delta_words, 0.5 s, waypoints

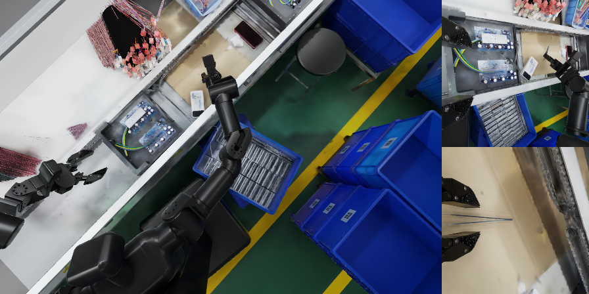R -65 1159 503, -20 78 59, 95 0 31, 12. L -443 814 23, 47 77 44, 64 4 -76, 41. Camera 1828, 0 100 9, 100 0 0

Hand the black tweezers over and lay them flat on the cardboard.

R right 1 down 13 near 1 tipaway 0 close 12 L right 0 open 1
